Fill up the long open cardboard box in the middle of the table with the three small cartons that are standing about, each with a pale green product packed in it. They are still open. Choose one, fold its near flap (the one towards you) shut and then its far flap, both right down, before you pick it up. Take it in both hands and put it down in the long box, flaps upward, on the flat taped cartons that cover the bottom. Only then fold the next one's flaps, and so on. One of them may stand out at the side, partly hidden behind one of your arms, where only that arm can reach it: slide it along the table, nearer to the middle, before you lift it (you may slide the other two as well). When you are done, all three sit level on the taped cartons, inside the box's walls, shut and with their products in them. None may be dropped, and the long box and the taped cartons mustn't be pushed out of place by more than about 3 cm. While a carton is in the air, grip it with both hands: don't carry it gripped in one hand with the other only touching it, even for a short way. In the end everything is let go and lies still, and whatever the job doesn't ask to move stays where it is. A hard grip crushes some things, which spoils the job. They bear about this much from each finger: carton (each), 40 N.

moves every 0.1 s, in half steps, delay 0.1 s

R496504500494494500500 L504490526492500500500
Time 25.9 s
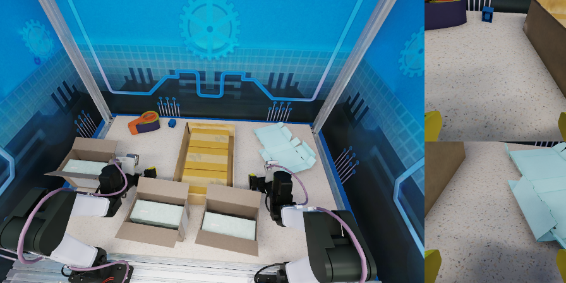C550 R558690365495546589599494508094 L429687372531537588595486472093

R494506500490488499500 L507478552486498499500
R488508499484482499500 L520454567482492501500
R486500503484476501500 L530438566480486501500
R482492505486474501500 L533454546474484502500
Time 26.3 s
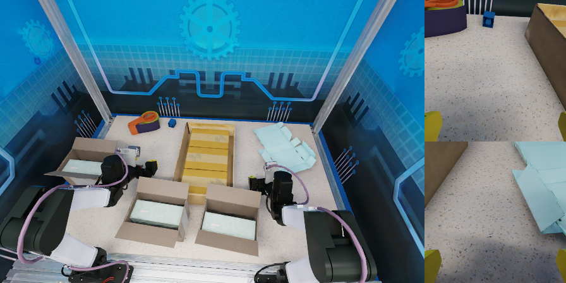C550 R558692364493550586599495511094 L429684378531540586595485473093

R480488503488472503500 L537458514476484505490
R478484501488472503500 L540454494482482507490
R478480501490470503500 L549444479488482509494
R482478501494476502500 L529442486496484506500
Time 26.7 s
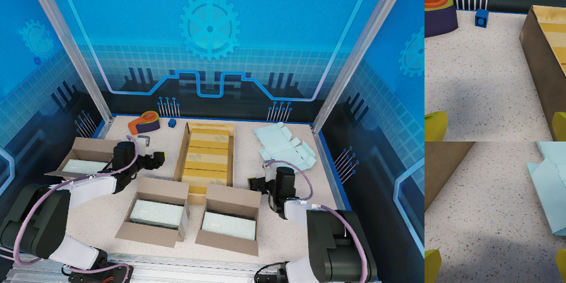C550 R556693364484557580598497522094 L438678383527550582596484478084

R482476501494476502500 L523432481502484506491
R482474501492474502500 L522434469504486506491
R480468505492472502500 L539426456506488508495
R484470505496478502500 L530428470510490503500
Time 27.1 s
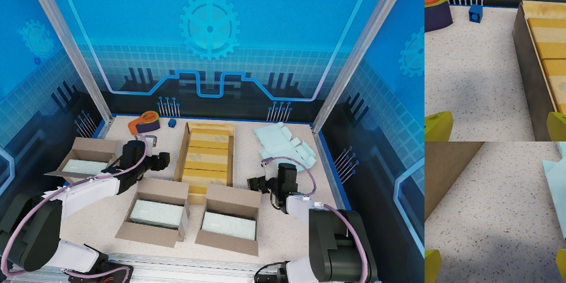C550 R554692364475562574595499532094 L446673377522555581598488482075

R482476499492478502500 L522428467512490503491
R482482495488476503500 L516432459512490505491
R484476497488474503500 L525428442514492505495
R486480499492478502500 L519436457514494503500
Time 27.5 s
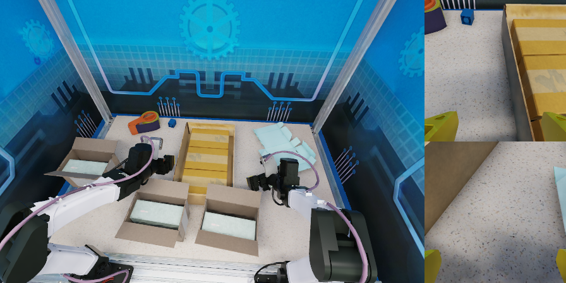C550 R552689365469565570591501541094 L453667370521554582598492481066

R485486491486478503500 L509444453514492503490
R483490487482476503500 L505452446514492503490
R483484491482474505500 L516450427514496503494
R485488491486478505500 L505460444512496503500
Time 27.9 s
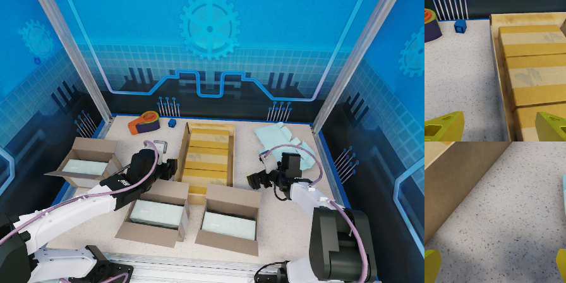C550 R551686365463568564588502548094 L459660362522549584597494478057

R483488485482478505500 L499470444510496501489
R483486479480476505500 L496478438510498501489
R483478481480474505500 L507478419510504501494
R485482483484480507500 L501476442510500499500
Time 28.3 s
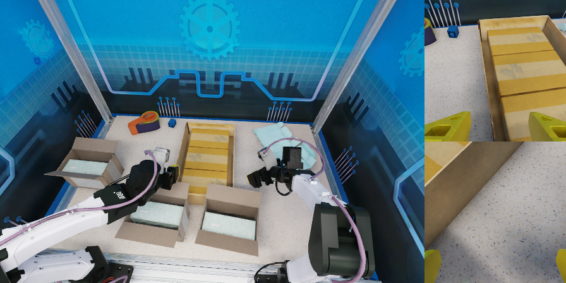C550 R550685365459571557584505555094 L462657353525545586597496474046

R484482475482478507500 L499478446508500498488
R482480471479478509500 L500488440506500498488
R482470471479474509500 L511490421506506498493
R482476475483480509500 L503488444506502498500
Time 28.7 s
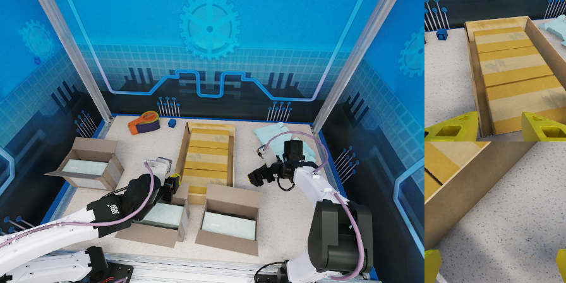C550 R549681364453574548578509562094 L468654341533542585594496466034

R482476465481478509500 L499492448504500496488
R480474459477478511500 L501498442500500496488
R478464459477476511500 L511502421498506496493
R482470465481480511500 L501498446
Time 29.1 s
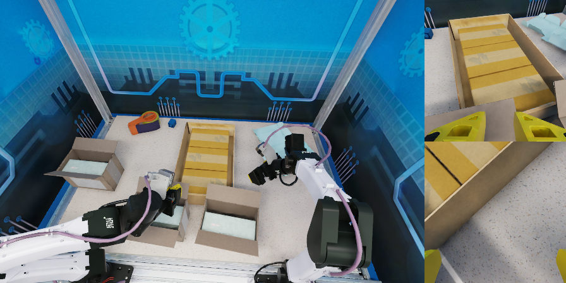C550 R547676362449576540572513568094 L472653330540541582591494458022

R479470457481480513500 L497502450500496498489
R477468451477478513500 L499502446498496500489
R475458449477476513500 L510504427498502500494
R479466457481480513500 L501500452
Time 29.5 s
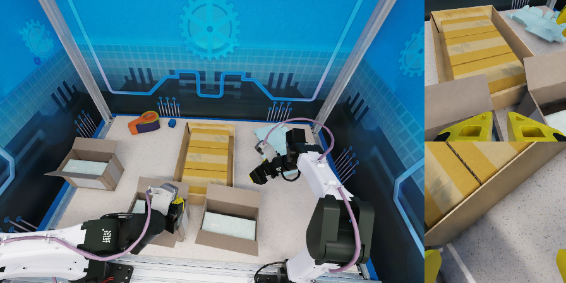C550 R545671359445578531566518573094 L476655318546543578588492452011

R475466451481480513500 L501494456502494500494
R473466444477478515500 L507490451504494500494
R469458444477474515500 L518488433506498498500
R471464452481480515500 L509482457506494498500
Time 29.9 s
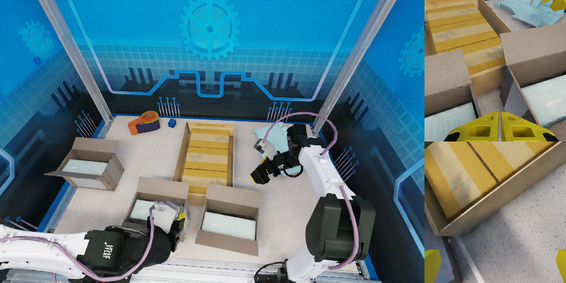C550 R544667355442578523560522577094 L480659307549545574585494447001

R469472446481478513500 L506482460508492496500
R464478438479476513500 L509482455512494495500
R458474436479472513500 L520486435514500497500
R461478448483476513500 L511482457512498497500
